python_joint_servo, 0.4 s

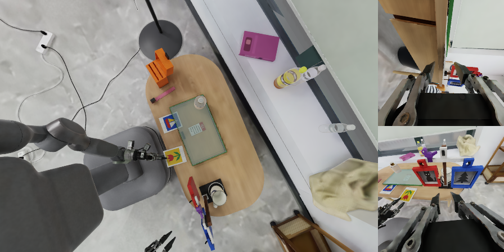R joints -147 45 40 116 33 25 9, 167 -343 213, 81 15 -57, 19 -98 0, 29. L joints 67 -86 42 -25 -132 -18 77, 222 -25 3, 89 -44 -5, 5 0 100, 49. Camera 411 54 841, 2 6 -100, 93 -37 0
right.servo_j([-2.562, 0.786, 0.700, 2.032, 0.571, 0.440, 0.151])
right.gripper.move(0.029)
left.servo_j([1.176, -1.504, 0.727, -0.442, -2.312, -0.315, 1.340])
left.gripper.move(0.049)

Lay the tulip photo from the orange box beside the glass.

right.gripper.move(0.030)
left.servo_j([1.176, -1.500, 0.728, -0.451, -2.311, -0.317, 1.343])
left.gripper.move(0.060)
